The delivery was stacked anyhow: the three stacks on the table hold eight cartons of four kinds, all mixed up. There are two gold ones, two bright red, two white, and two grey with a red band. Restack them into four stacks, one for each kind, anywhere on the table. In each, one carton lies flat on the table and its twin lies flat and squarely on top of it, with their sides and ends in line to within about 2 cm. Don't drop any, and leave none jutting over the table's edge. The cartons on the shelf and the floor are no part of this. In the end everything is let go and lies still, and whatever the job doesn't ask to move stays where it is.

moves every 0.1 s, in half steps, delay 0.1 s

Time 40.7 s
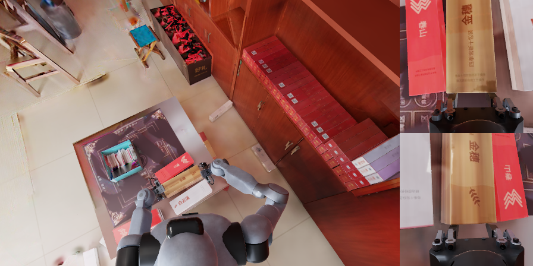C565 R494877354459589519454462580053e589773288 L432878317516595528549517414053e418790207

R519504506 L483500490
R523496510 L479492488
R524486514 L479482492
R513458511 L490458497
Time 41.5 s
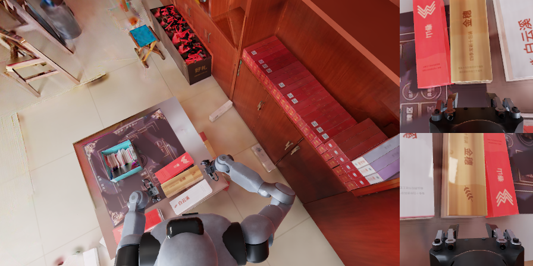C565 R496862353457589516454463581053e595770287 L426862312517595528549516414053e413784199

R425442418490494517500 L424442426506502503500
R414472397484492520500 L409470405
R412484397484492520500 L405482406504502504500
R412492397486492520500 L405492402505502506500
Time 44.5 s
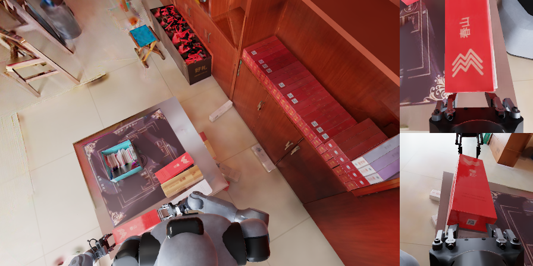C565 R429866279419555480458470586053e568793263 L365866245512592537543529414053e409746162

R478482484 L532486519
R482466484 L534474518504504496500
R488442497500498502500 L544452537505504493500
R490422515500498500500 L552438555505502493500
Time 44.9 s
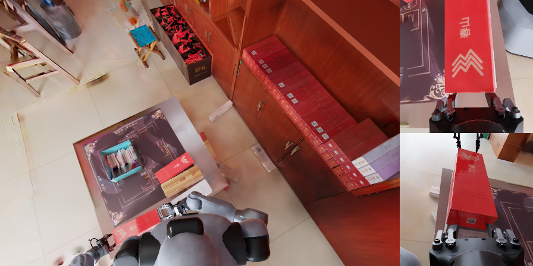C565 R430865279422559481458472586053e568793265 L367862245511593535544527414053e410745161

R504422554504498498500 L566442593509504493500e488496503
R517432583508498495500 L583456620511504491500e480516516
R527452598509498491500 L595472633511504487500
R527464598509498489500 L595484633511504487500
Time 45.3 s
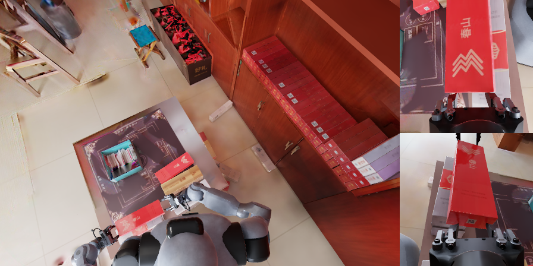C565 R438857301429568485455471585053e571789274 L377855265512592538547528416053e407748164

R526470596509498491500 L595488633511504487500
R528478595507498491500 L597488630511504487500
R530482593507498489500 L599486630511504487500
R528480594507498489500 L596486628511504489500
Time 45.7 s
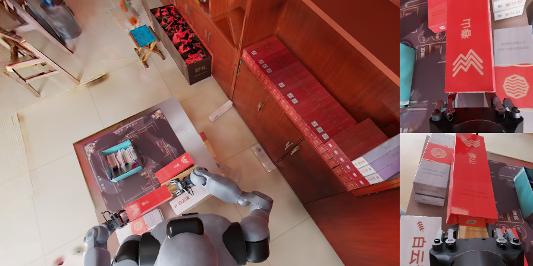C565 R448856321436576490453471583053e572785284 L387855284515590540551528418053e403758173

R528482594509496489500 L596484628511506489500
R528484594509496489500 L598484628511506487500
R526484592509496489500 L596486626511504487500
R522484590507496489500 L594488623509502487500e489556582
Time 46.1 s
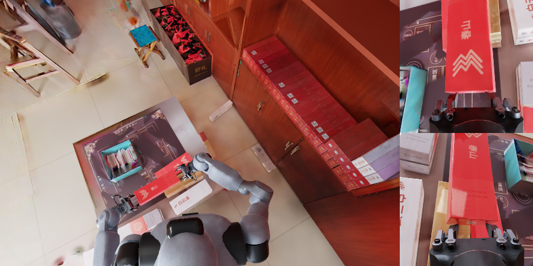C565 R460855345446584498450471582052e571778295 L399855306519588544552529420053e401770186

R520486590507496489500 L592488621509502489500e493552585
R518488589509496489500 L589488619511504489500
R517500587509496489500 L591498617509504489500
R515510585507494489500 L589508615509502489500
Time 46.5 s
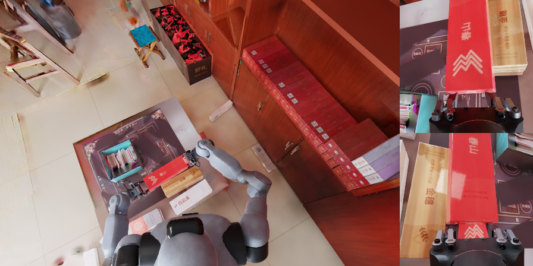C565 R472856372458591506447470579052e566772306 L413857331522585547555529422053e402781204

R507530564505496493500 L579526594509502489500
R494546541504496496500 L564540574507502491500
R481548506 L549540541503504492500
R471536489498494504500 L539528526503504494500
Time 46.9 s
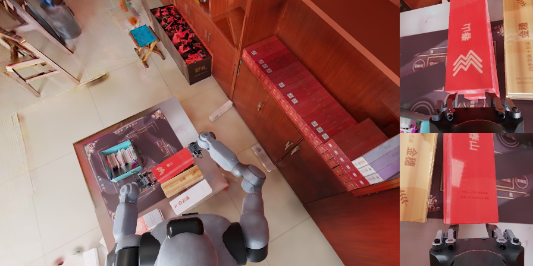C565 R478864383464593509446471579052e561769310 L419865341524584549557529423053e405787214

R464516480497494506500 L532508517504504496500
R463502476496494504500 L532492513506504495500
R459492476497494506500 L528484515506504495500
R459492476497494506500 L528484515506504495500
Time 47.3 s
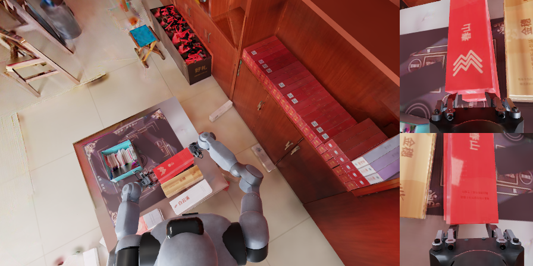C565 R478867383464593509445471579052e559770310 L419868341523584549557529423053e407788216

R459492476497494506500 L528484515506504495500
R459492478497494506500 L528484515506504495500
R459492478497494506500 L528484515506504495500
R459490476497494506500 L528484515506504495500
R459490476497494506500 L528484515504504496500
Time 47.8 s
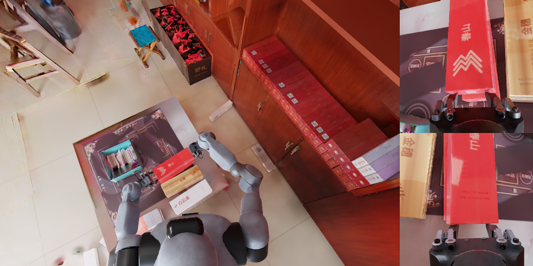C565 R478867383464593509445471579052e559770310 L419868341524584549557529423053e407788216

R459490476499494506500 L528484515504504496500
R459490478499494506500 L528484515506504495500
R459490476497494506500 L528484513506504495500
R459492476497494506500 L530484513505504493500
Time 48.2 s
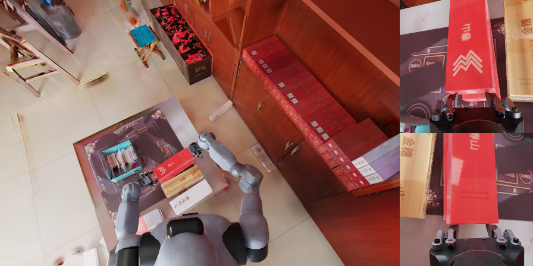C565 R478867383464593509445471579052e559770310 L419868342523584548556529423053e407788216

R459492476497494506500 L530484513505504493500
R459492476497494506500 L528484513506504495500
R459492476497494508500 L528484513504504496500
R459492476497494508500 L528484513504504496500
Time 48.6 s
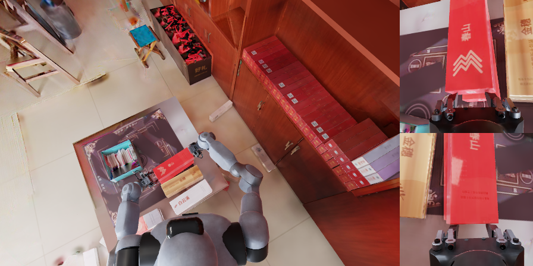C565 R478867383465593509445471579052e558770310 L419868341524584548557529423053e407788216

R459492476497494506500 L528484515506504495500
R461492476497494506500 L530484515506504495500
R459492476497494506500 L530484513506504495500
R459502476497494506500 L527494511506502495500
R457512474497492506500 L527502509506502495500
R457524472497492506500 L529514505503502494500
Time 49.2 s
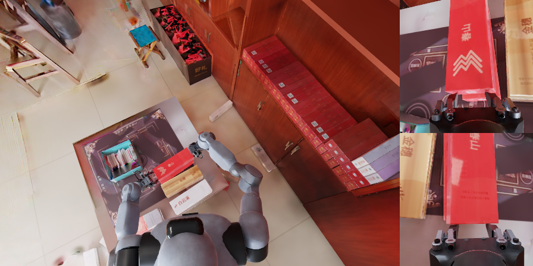C565 R477869383464593509445471578052e557770310 L419871341523584549557529423053e407788216

R457532472497492506500 L529522505504502496500
R459532472497492506500 L529520507504502496500
R461526474497494506500 L531514511504502496500
R461514476497494506500 L530506515506504495500
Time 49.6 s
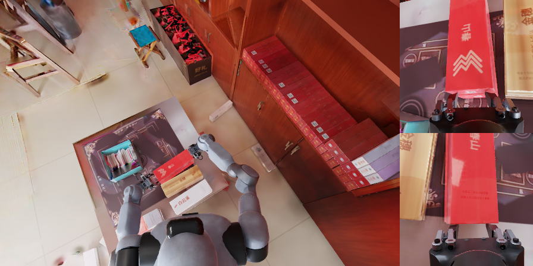C565 R477876382464593509444471578052e554771310 L419876340522584549558529424053e409789216

R463508478496494504500 L532498517505504493500
R476504486499496506500 L519498508503504494500
R490500497499498506500 L508500501504506496500
R502500502497498506500e501490510 L497500494504506496500
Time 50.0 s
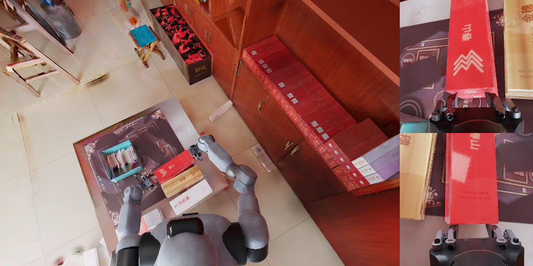C565 R477878383463592508444471577052e552770311 L419878340525583550557529423053e409789216

R513502511e502486514 L487502487
R520494514 L482494486
R522484516 L482488486
R515460512 L487460491
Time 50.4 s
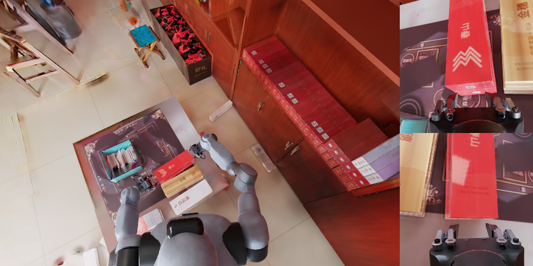C565 R480877384461592506444471577052e554768312 L416877338527582550556529422053e406787214

R509440511 L489440493
R510402515 L485404496
R512376517 L485380490
R510378519504500502536 L483380494504502502536
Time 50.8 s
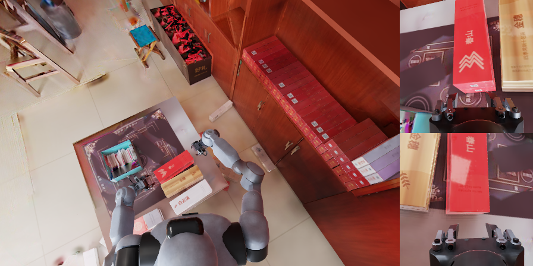C565 R484857387462592506444471578057e563764313 L413857335527583549557528422058e402784209

R506394515504500502536 L487396495504502502536
R503426506500498502526 L491426495502500502526
R503446510500500502508 L494446499500500500509e477484494
R502474504 L500474498e484488498
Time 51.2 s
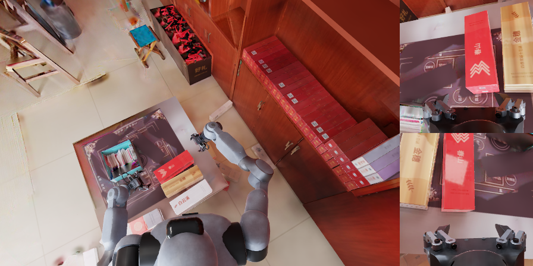C565 R485845388461592507444471578088e569761315 L411845334527583550557528422088e398781206

R502488504 L498490500
hold
hold
hold
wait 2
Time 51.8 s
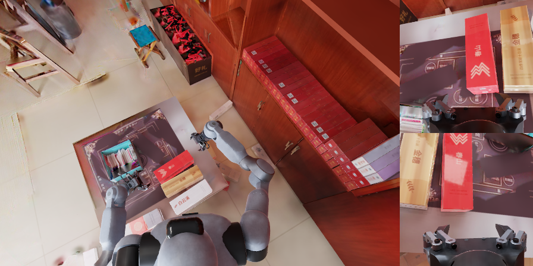C565 R485843388461592507444471578088e570760315 L411843334527583550556528422089e396780206

hold
hold
hold
hold
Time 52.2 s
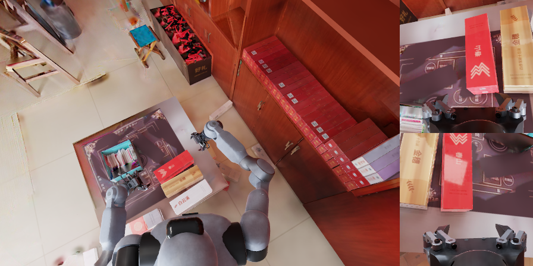C565 R485843388461592507444470578088e570760315 L411843334527583550556528422089e396779206

hold
hold
hold
hold
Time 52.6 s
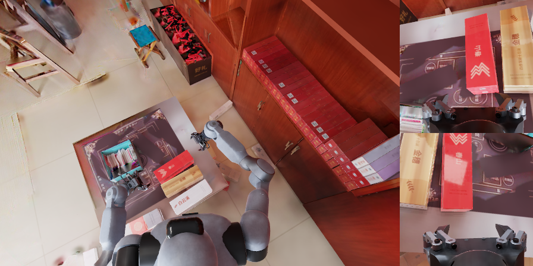C565 R485843388461592507444470578088e570760315 L411843334527583550556528422089e396779206

hold
hold
hold
hold
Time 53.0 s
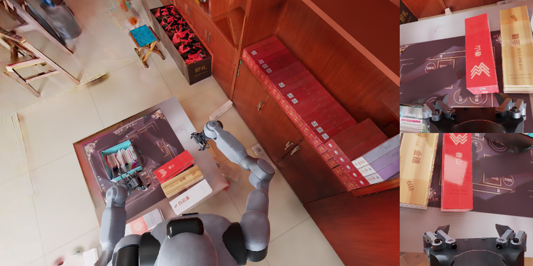C565 R485843388461592507444470578088e570760315 L411843334527583550556528422089e396779206

done
